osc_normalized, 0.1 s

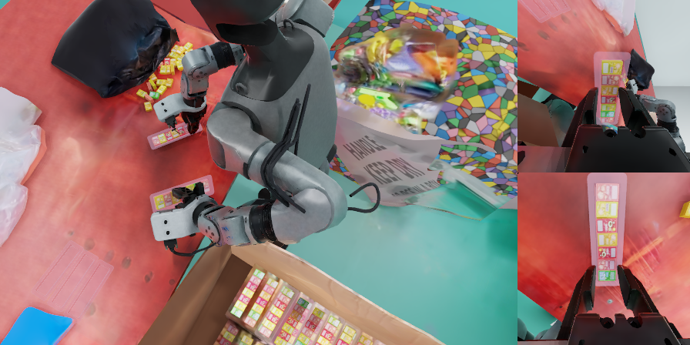R 226 5 23, 10 21 -97, 82 -57 -4, 29. L 67 224 207, 79 -12 -60, 46 -53 71, 29. Camera -244 418 1047, 23 -35 -91, -84 -54 0

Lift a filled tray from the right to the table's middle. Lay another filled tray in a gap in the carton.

[0.003, -0.002, -0.007, -0.001, -0.001, -0.005, 0.60, -0.065, 0.038, 0.035, 0.006, 0.019, 0.023, 0.61]
